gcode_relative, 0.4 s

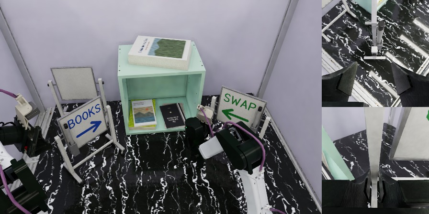R 492 -245 93, 78 -62 -8, -62 -78 3, 16. L 308 387 267, 55 -65 -52, -76 -65 1, 76. Camera -261 44 926, 73 -6 -68, -9 -100 0

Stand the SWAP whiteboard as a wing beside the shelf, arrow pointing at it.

T1 G91 G1 X0.4 Y-0.9 Z-2.0 A0.1 B0.5 C-0.2 S54.2
